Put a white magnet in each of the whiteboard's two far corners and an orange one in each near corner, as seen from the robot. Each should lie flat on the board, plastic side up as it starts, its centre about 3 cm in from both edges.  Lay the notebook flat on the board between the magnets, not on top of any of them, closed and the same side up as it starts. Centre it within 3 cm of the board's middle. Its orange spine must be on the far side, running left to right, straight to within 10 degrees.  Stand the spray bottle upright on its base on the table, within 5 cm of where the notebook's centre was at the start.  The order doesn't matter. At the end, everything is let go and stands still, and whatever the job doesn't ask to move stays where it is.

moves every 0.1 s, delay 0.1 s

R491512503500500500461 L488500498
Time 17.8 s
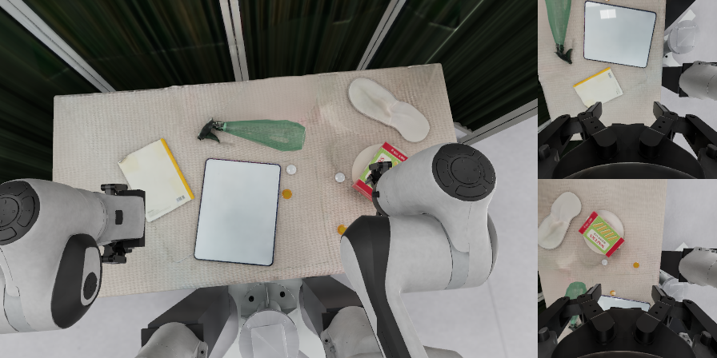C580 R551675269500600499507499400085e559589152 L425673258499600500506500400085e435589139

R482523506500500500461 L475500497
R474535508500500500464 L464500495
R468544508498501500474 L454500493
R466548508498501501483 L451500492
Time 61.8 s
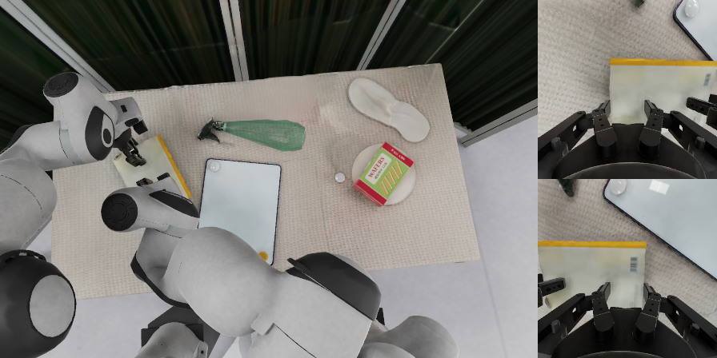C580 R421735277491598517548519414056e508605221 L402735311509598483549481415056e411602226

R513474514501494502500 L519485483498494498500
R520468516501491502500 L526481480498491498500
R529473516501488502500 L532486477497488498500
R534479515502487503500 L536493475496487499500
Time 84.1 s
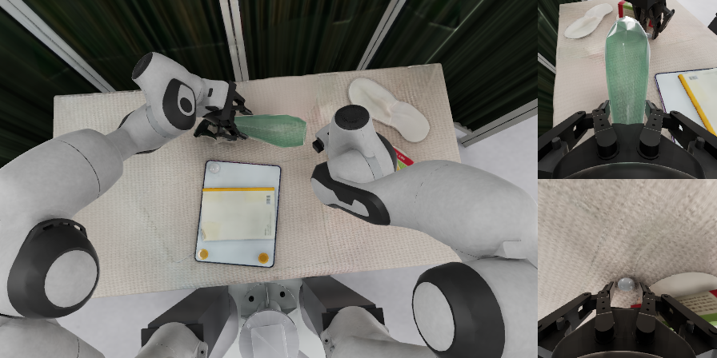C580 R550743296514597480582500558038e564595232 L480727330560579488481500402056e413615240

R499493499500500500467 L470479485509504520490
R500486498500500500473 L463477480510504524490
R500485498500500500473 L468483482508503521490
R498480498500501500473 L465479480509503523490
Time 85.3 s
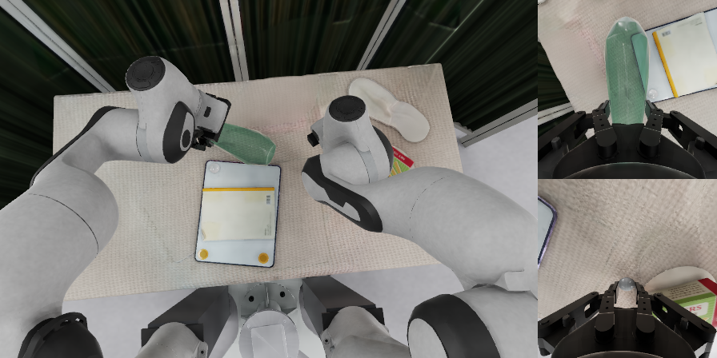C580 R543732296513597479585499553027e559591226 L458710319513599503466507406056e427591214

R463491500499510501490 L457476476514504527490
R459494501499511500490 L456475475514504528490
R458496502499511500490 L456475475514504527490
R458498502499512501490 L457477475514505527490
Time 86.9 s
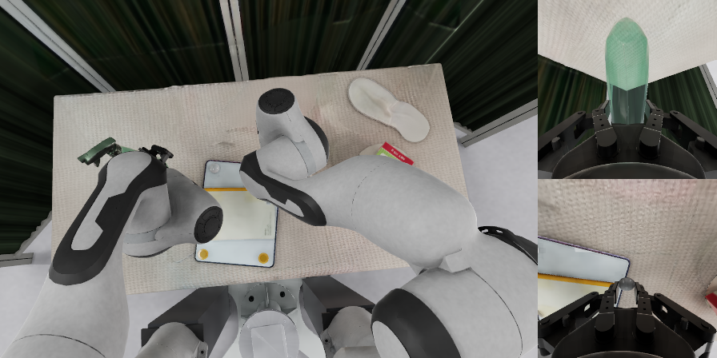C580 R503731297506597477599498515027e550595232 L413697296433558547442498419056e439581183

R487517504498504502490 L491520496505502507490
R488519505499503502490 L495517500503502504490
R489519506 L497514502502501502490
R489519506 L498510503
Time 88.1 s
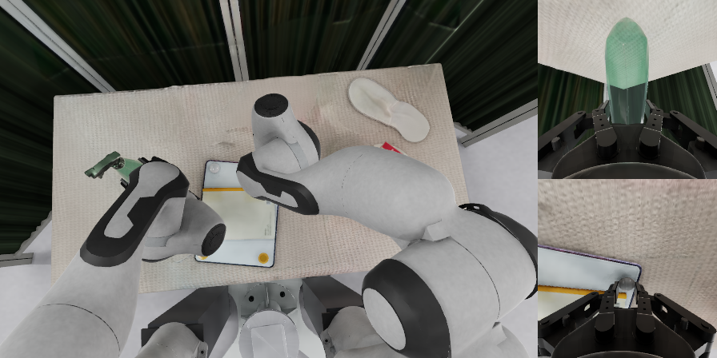C580 R499740296503597474599500510027e549600239 L411705292430552549442497419056e437582189

R495508507 L499501506
R496507507 L500502505
R496507505 L500502503
R497505504 L500501502
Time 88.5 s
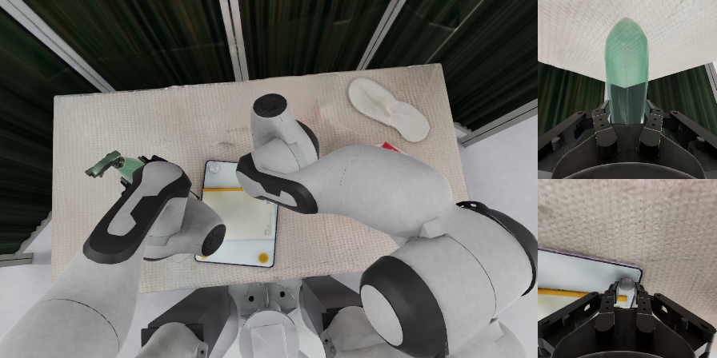C580 R499741297503597475599500510027e549601240 L411705294430550550441498419056e436582190

R499503502
hold
hold
hold
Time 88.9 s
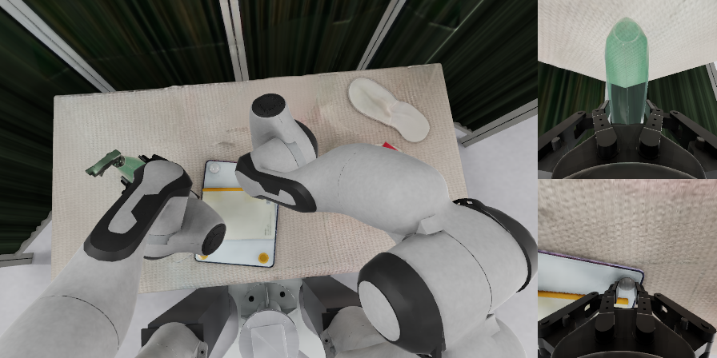C580 R498741297503597475599500510027e549602241 L410705294430550551441498419056e436582191

R500501500500501500519 L500500499499500500529
R500501500500501500519 L500500499499500500529
R500501500500501500519 L500500499499500500529
R500500500500500500512 L500500499499500500522
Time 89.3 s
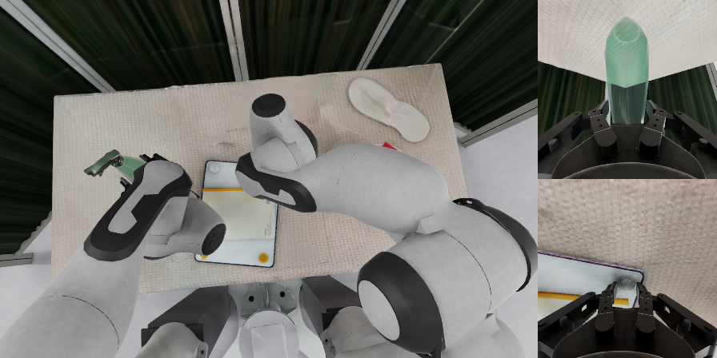C580 R498742298503597475600500510043e549602241 L410705294430550551441498419071e436582191

L500500499499500500514
R500497500 L500500499499501500506
R500497500
R500497500
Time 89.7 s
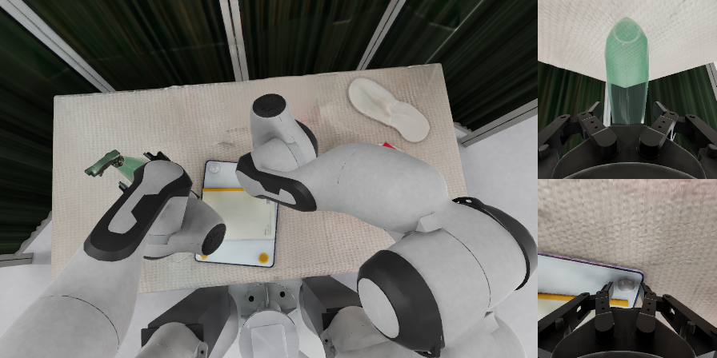C580 R498742298503597475600500510046e549602242 L410705294430550551441498419085e436582191

R500498499
R500498499
R501498498
R501498498
R501498499
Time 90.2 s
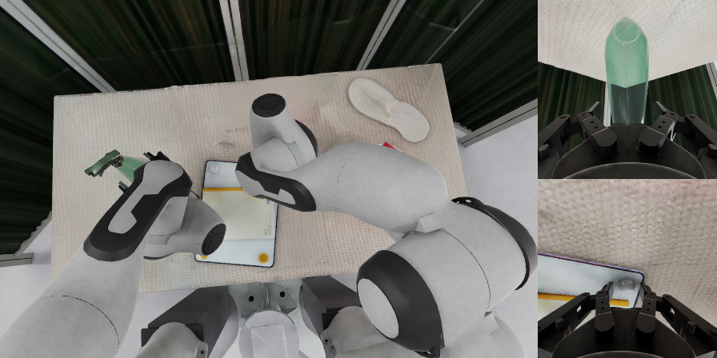C580 R498742298503597475600500510046e549602241 L411705294430550551441498420085e436582191

R501486499 L510492491
R501474499 L521484484
R501473498 L521483483
R501463497 L527476477
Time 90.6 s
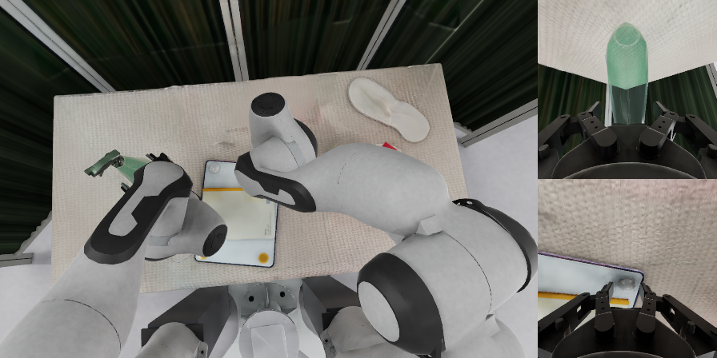C580 R498739299503597477599499511046e548600240 L414705293431552551440497420085e438582188

R502459495 L527474474
R502459494498501501500 L527473473
R503465494497501502500 L522476476
R503470494497500502500 L518479479
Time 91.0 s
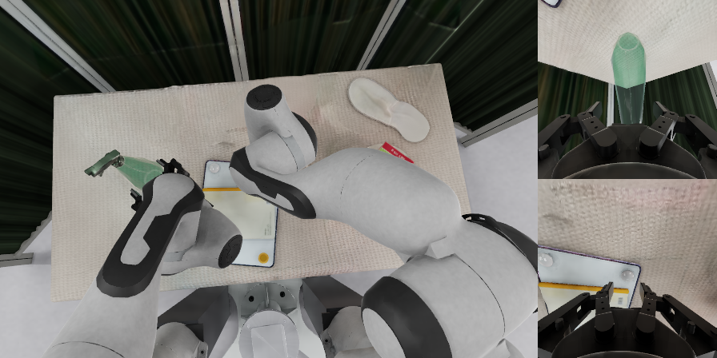C580 R497730299505597478599498510046e548597235 L421700288431551551439497421085e442582180

R503476493497500502500 L514483481
R502480493497500503500 L512486482
R501483493497500503500 L510488484
R501485493497500503500 L509490485
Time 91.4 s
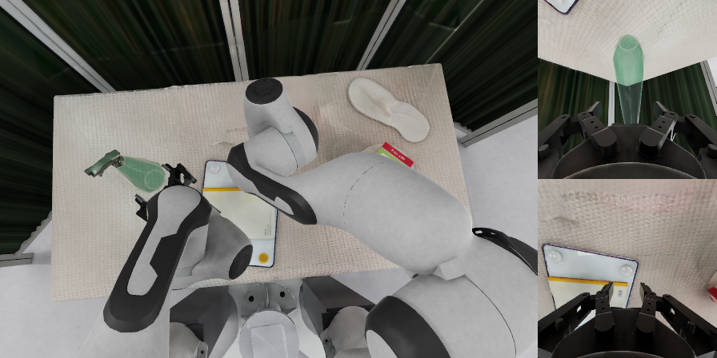C580 R498723299505597478599497510046e548594231 L426695284431550551439497421085e445582171

R501486493497500503500 L509491487
R501486494497500503500 L508492487
R501486494497500502500 L508492487
R501487494497500502500 L508493488
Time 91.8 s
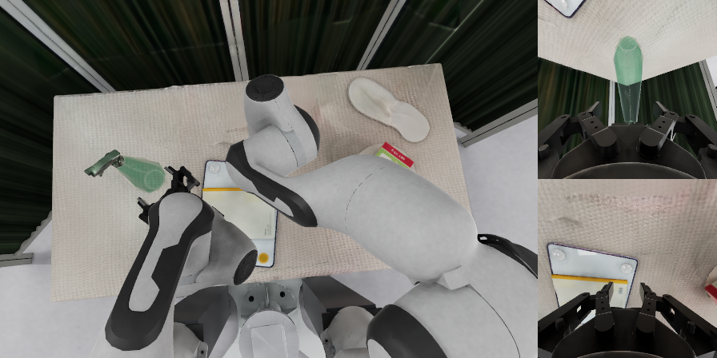C580 R498721299505597478600497510046e548593229 L428693283431550552439497421085e445582167

R500489494497500503500 L506494489
R500492494497500503500 L504495491
R500494494497500503500 L502496492
R500495494497500503500 L501497492
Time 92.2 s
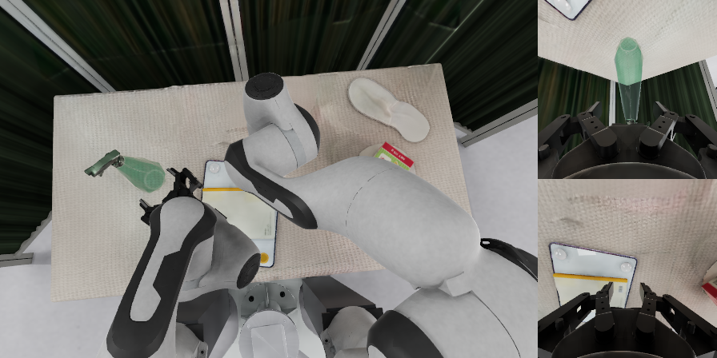C580 R498719299505597478600497509046e548592228 L429692282431550552439497421085e446583165

R500495493497500503500 L501498492
R501495495497500502500 L501498492
R502497496 L501497494
R501498498 L500497496
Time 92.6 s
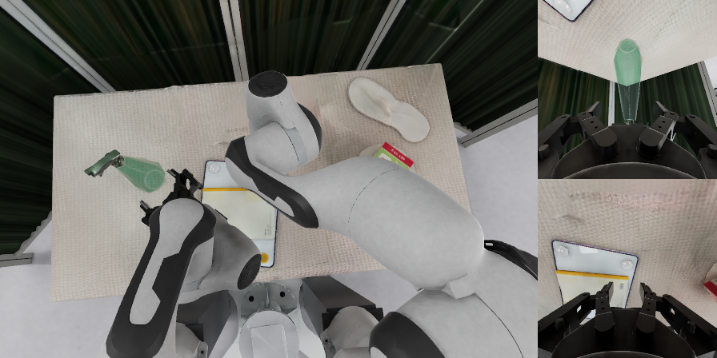C580 R498718298503597476600499509046e549592227 L430692281431551551439498421085e446583164

L499497498
L498499499
hold
hold
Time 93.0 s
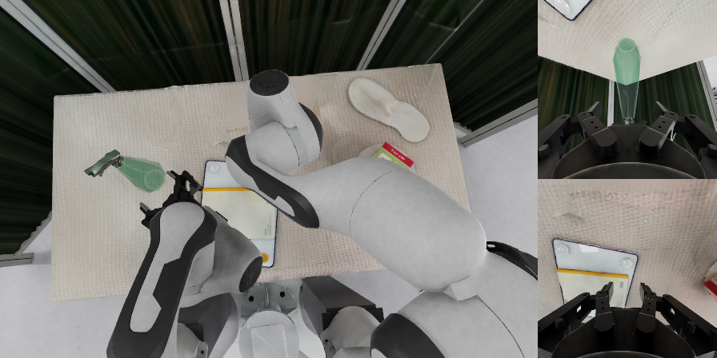C580 R498718298503597475600500510046e549592227 L430691280430550551440498420085e446583162

hold
hold
hold
hold
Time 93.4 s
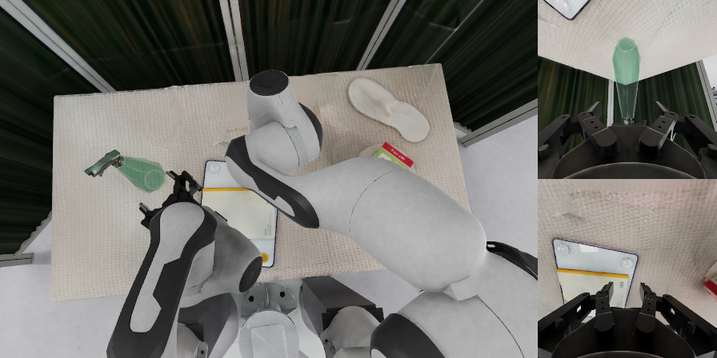C580 R498718298503597475600500510046e549592227 L429691280430550551440498420085e446583162

hold
hold
hold
hold
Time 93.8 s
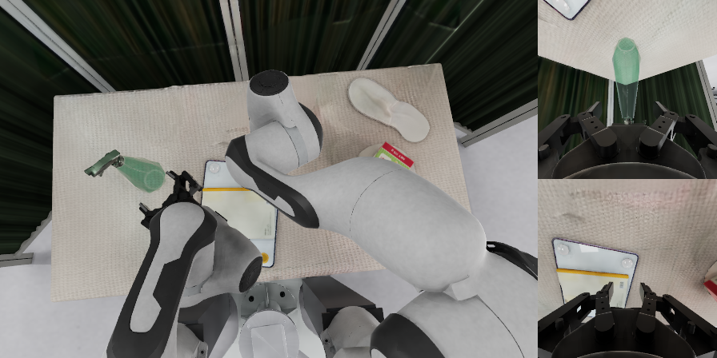C580 R498718298503597475600500510046e549592227 L429691280430550551440498420085e446583162

hold
hold
hold
hold
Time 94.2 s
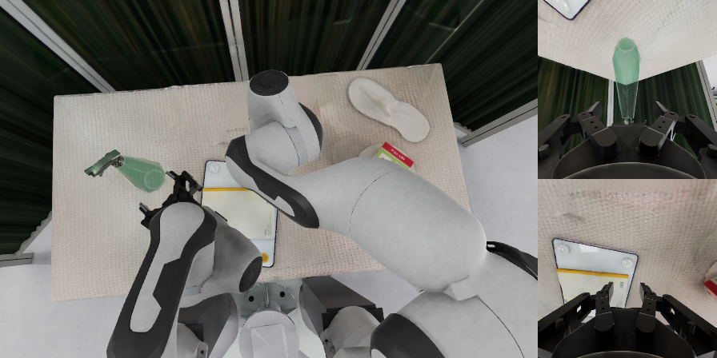C580 R498718298503597475600500510046e549592227 L429692280430550551440498420085e446583162

done
